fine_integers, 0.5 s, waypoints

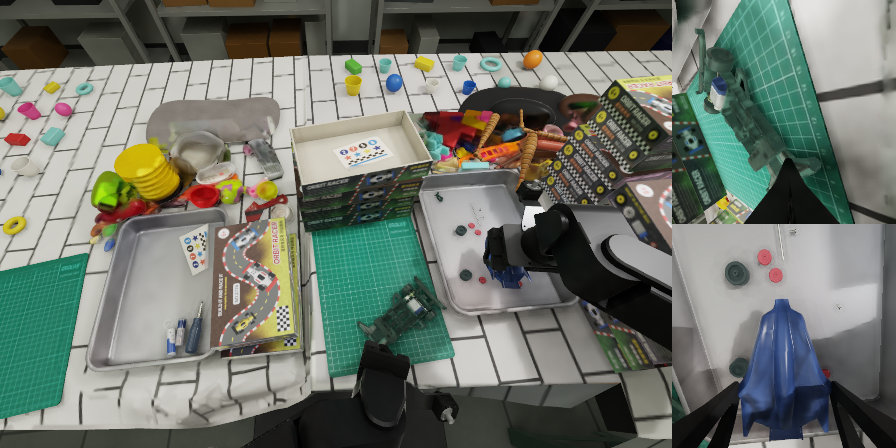R 430 -275 72, 17 1 -98, -6 -100 -2, 70. L 290 -48 17, 64 -20 -74, -71 20 -67, 0. Base. Camera 218 24 567, 50 1 -86, 0 -100 -1
43032,-27535,7195,-31168,926,-2733,7028,29004,-4843,1671,-15582,20690,-8121,0,0,0,0

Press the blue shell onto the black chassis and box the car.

40241,-21545,8284,-29373,-8326,-2354,5532,28981,-4750,1472,-15599,20641,-8152,0,0,-1,2
